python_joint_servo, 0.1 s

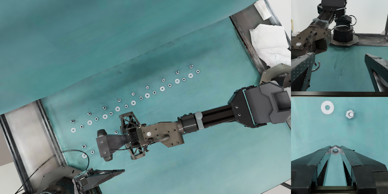R joints -10 53 -46 1 64 -1, 103 164 57, 4 32 -95, 99 -14 0, 11. L joints 1 -57 69 -2 -15 1, 8 183 307, 3 -100 3, -100 -3 0, 62. Camera 136 75 760, 10 -5 -99, -42 -91 0
right.servo_j([-0.175, 0.925, -0.798, 0.010, 1.118, -0.026])
right.gripper.move(0.011)
left.servo_j([0.015, -0.989, 1.212, -0.028, -0.255, 0.021])
left.gripper.move(0.062)

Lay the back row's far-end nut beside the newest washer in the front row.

right.servo_j([-0.156, 0.991, -0.961, -0.001, 1.163, -0.003])
right.gripper.move(0.000)
